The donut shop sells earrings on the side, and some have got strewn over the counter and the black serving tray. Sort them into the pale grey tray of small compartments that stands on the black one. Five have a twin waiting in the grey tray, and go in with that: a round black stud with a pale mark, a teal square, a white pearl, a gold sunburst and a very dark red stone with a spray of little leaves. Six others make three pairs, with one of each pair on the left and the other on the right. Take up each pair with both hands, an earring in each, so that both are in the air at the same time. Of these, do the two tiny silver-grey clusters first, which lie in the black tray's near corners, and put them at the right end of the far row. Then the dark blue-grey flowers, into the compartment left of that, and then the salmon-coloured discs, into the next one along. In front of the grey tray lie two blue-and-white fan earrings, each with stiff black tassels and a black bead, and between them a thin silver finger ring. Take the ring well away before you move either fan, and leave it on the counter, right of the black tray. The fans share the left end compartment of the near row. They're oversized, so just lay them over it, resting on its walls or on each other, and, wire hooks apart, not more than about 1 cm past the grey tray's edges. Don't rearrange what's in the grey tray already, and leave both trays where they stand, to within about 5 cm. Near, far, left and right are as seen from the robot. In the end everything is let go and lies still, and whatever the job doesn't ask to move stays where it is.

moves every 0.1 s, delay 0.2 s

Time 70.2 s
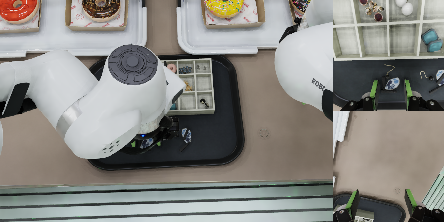C569 R561691337500600500536500407083e589583228 L484715314500600500600500505041e408583252

L501501501500500500467
L500501501500500500469
L500501500500500500469
L500501500500500500469
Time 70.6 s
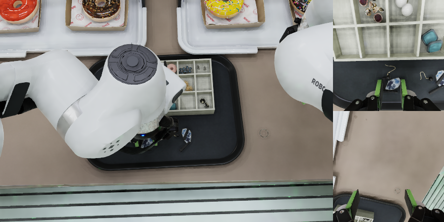C569 R561691337500600500536500407083e589583228 L484715314500600500600500505031e408583252

L500494500
L500486500
L496475505500495500490
L491468509500490500490
L486475516500486500490
L486484519499483500490
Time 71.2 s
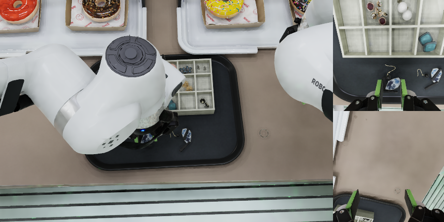C569 R561691337500600500536500407083e589583228 L483707316500600500599500513031e406582249

L485494521499482500490
L486496521499482500490
L486498519500482500490
L486499520500482500490
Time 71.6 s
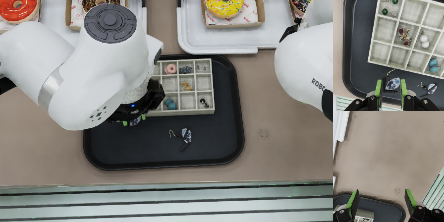C569 R561691337500600500536500407083e589583228 L476703325500600500592500538031e405582248

L486501520500482500490
L487504520500483500490
L492507513500489500490
L497508506500495500490
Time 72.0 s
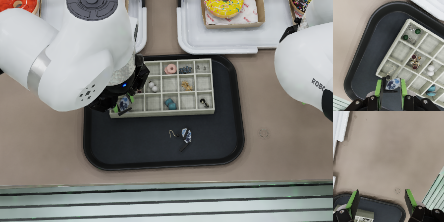C569 R561691337500600500536500407083e589583228 L470704333500600500579500562031e405582250

L500506501
L500504500
hold
L500501500
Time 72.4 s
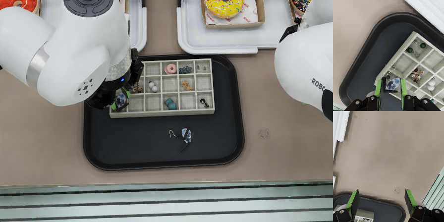C569 R561691337500600500536500407083e589583228 L469708334500600500576500565031e406583254

L500500500500500500516
L500500500500500500516
L500494500501500500516
L500488501501500500511
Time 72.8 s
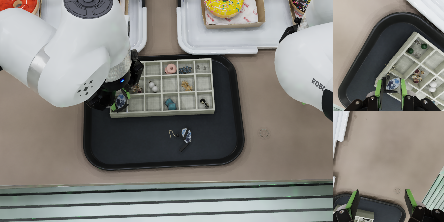C569 R561691337500600500536500407083e589583228 L469708334500600499576500565037e406583253

L503487498500503500474
L506489494499507501471
L511495490499513500471
L514497488500517500477
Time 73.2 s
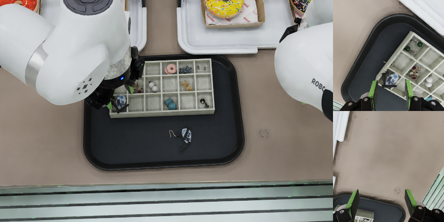C569 R561691337500600500536500407083e589583228 L470704334500600500579500561042e405583252

L515499488500519500485
L515499488500519500494
L515499489500518500500
L515499489500518500500
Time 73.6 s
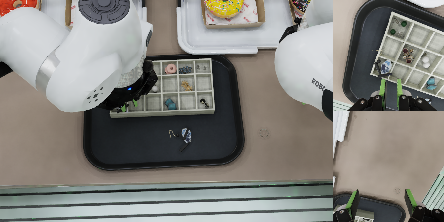C569 R561691337500600500536500407083e589583228 L476704329500600500593500537019e406583251

L516499489500519500500
L515499489499519500500
L515499489499518500500
L515498489500518500500
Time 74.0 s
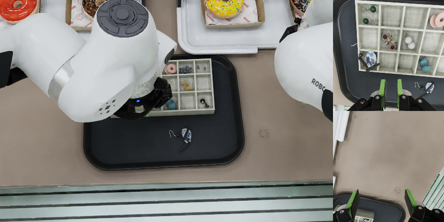C569 R561691337500600500536500407083e589583228 L483704325500600500600500509019e407583252

L515498488500518500500
L515499488500518500500
L515500489499519500500
L516500489499519500500
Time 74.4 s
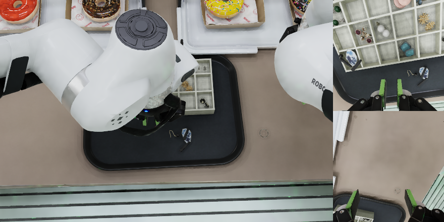C569 R561691337500600500536500407083e589583228 L489704320500600500598500482019e408583252

L515499489500518500500
L515499489500518500500
L515500489500519500500
L514502490500517500500
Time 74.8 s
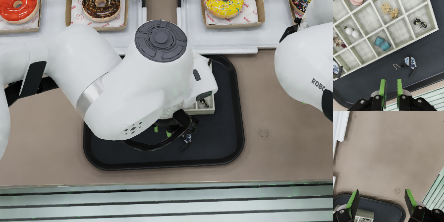C569 R561691337500600500536500407083e589583228 L496704316500600500589500455019e410583254

L509501494500510500500
L507500495500508500500
L506500495500509500500
L507502494499509500500
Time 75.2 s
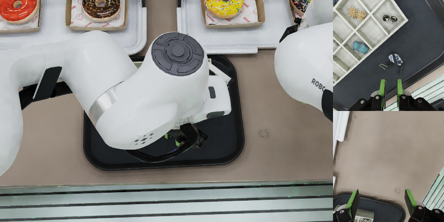C569 R561691337500600500536500407083e589583228 L500705313500600500579500439019e411584255

L506501496500507500500
L505502498500505500500
L505504496500505500500
L505505496500505500500
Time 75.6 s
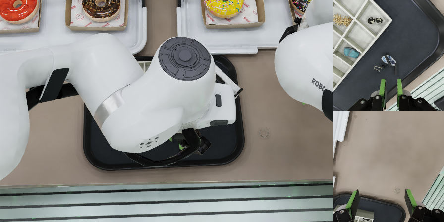C569 R561691337500600500536500407083e589583228 L502706311500600500572500431019e412584256

L503503499500503500500
hold
hold
hold
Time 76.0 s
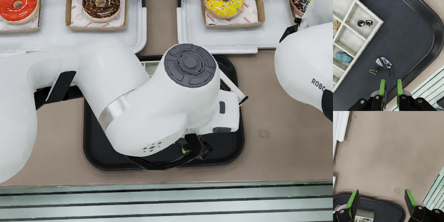C569 R561691337500600500536500407083e589583228 L504708310500600500569500428019e413585258

hold
L500504499
L500509499
L500509499
L501509500
L500506500500501500500
L501508500
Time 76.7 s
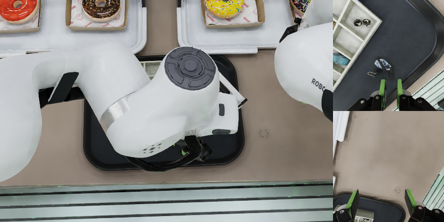C569 R561691337500600500536500407083e589583228 L504710310500600500569500428019e414585259

L501507500
L501506501
L500506500
L500506500
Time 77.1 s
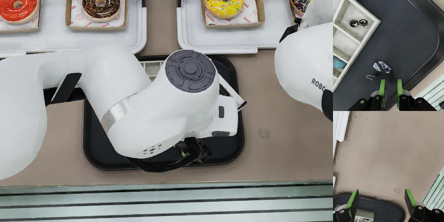C569 R561691337500600500536500407083e589583228 L504713310500600499568500427019e415586261

L500505500
L501502501501500500481
L501500500501500500481
L501500500500500500484
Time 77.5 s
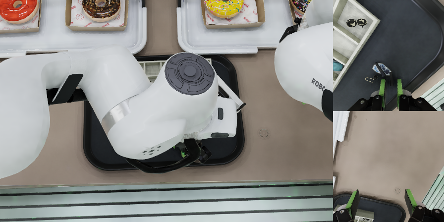C569 R561691337500600500536500407083e589583228 L504715310500600500568500427016e416586262

L500500500500500499492
L500500500500500499494
L500500499500500500494
L500500499500500500494
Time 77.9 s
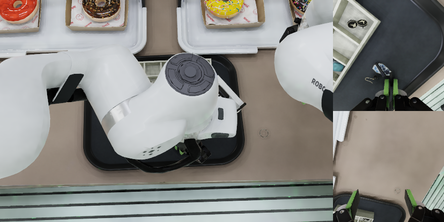C569 R561691337500600500536500407083e589583228 L504715310500600500568500427005e416586262

hold
hold
hold
L500493500
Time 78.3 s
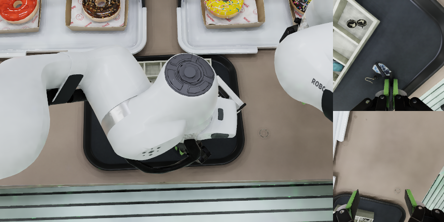C569 R561691337500600500536500407083e589583228 L504715310500600500568500427005e415586261

L499487500
L495476502
L491471504500502501494
L482475509500504500494
L476482511499506500494
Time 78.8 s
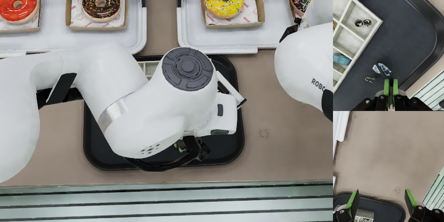C569 R561691337500600500536500407083e589583228 L502707311500600501567500426005e412584257

L471492514499506500494
L471495514500506500494
L471498514500507500494
L470499514500507500494
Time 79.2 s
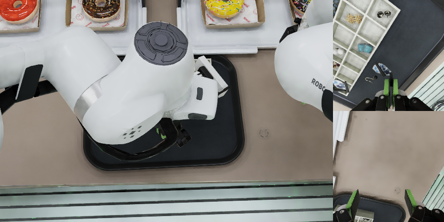C569 R561691337500600500536500407083e589583228 L492701316500600500561500421005e407583250

L471500515500507500494
L471500515500507500494
L471500515500507499494
L471500515500507499494
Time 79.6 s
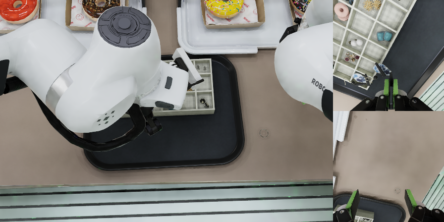C569 R561691337500600500536500407083e589583228 L479702322500600500552500415005e404582247

L474504513500506500494
L477506511500505500494
L487508508500503500494
L493509505
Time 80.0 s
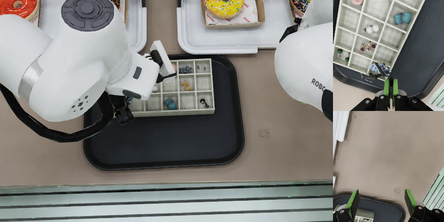C569 R561691337500600500536500407083e589583228 L469703328500600500545500411005e401582246

L499507501
L500506501
L500503501
L500502501
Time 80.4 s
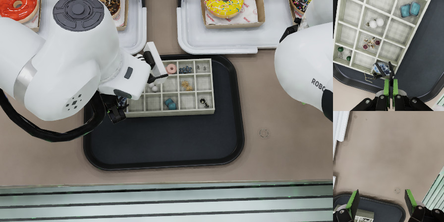C569 R561691337500600500536500407083e589583228 L467706328500600500544499410005e402582247

L500502501500501500516
L500501501500501500516
L500496501500500500515
L500490501500500500507
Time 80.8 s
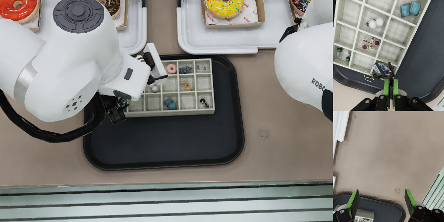C569 R561691337500600500536500407083e589583228 L467706328500600500544499410014e402582247

L500485501500500500540
L499483500500500500540
L497478500500499500540
L494473500500498500540
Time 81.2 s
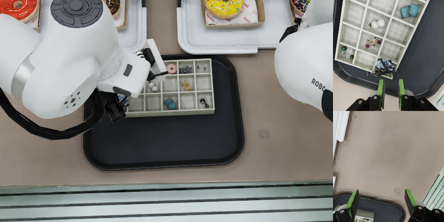C569 R561691337500600500536500407083e589583228 L467701329501600500544500410032e400582244

L485474502499495500540
L477481503499491500534
L473492505499490500526
L476498504500491500518
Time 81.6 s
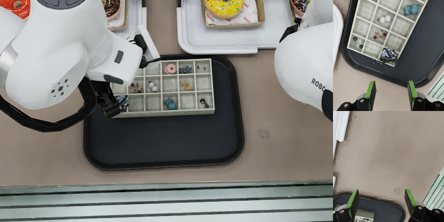C569 R561691337500600500536500407083e589583228 L461692330501600500551499414064e397582238

L486501501500495501510
L488500502500496500500
L488499503500495500500
L487499503500495500500
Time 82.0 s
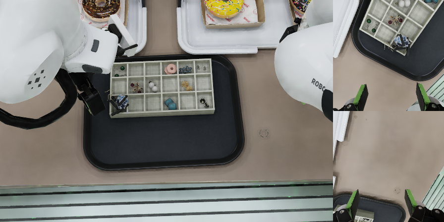C569 R561691337500600500536500407083e589583228 L454691331500600500559499420082e395582235

L490500501500496500500
L492500500500497501500
L490499501500497500500
L493499501
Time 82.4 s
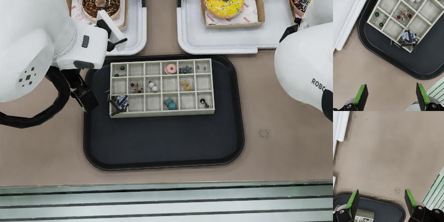C569 R561691337500600500536500407083e589583228 L450692332501600500565499424082e395582234

L494499501500498500500
L494500501500498500500
L492500502500497500500
L494499501
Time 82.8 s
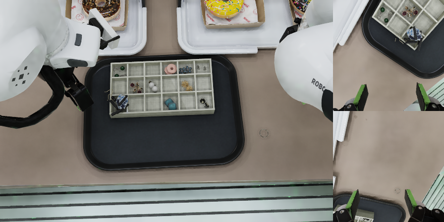C569 R561691337500600500536500407083e589583228 L447691332501600500567499426082e394582233

L498499500
hold
hold
hold
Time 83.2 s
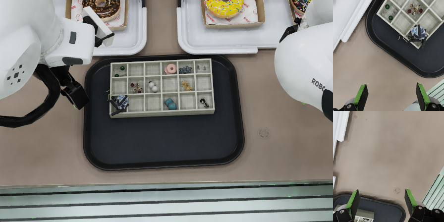C569 R561691337500600500536500407083e589583228 L446691333501600500568499427082e394583233

hold
hold
hold
hold
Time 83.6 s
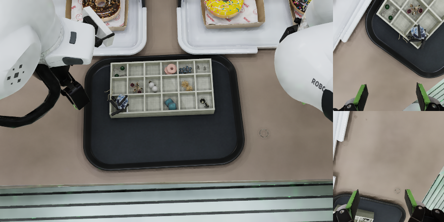C569 R561691337500600500536500407083e589583228 L446691332501600500568499427082e394583232

hold
hold
hold
hold
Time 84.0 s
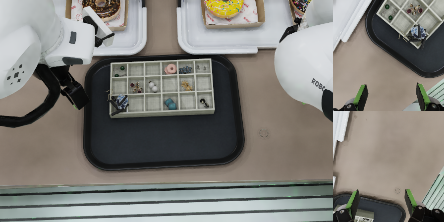C569 R561691337500600500536500407083e589583228 L446691332501600500568499427082e394583232

hold
hold
hold
hold
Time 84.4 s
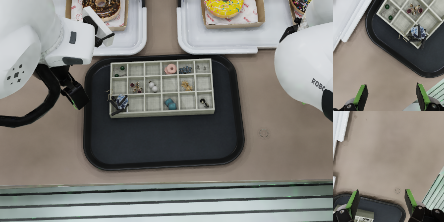C569 R561691337500600500536500407083e589583228 L446691332501600500568499427082e394583232

done
